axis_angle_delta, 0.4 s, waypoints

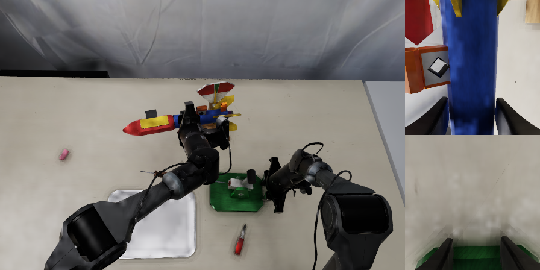R 300 -242 17, 1 24 -97, -100 5 0, 40. L 436 3 203, 82 21 -53, -54 -4 -84, 39. Camera -4 -3 926, 48 -5 -88, -2 -100 4

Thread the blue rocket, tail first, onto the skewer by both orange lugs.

right rotation: -0.36 -0.12 0.92 0.1; gripper: 4.0
left position: -3.5 4.9 2.9; rotation: 0.50 0.79 -0.36 4.9; gripper: 0.0
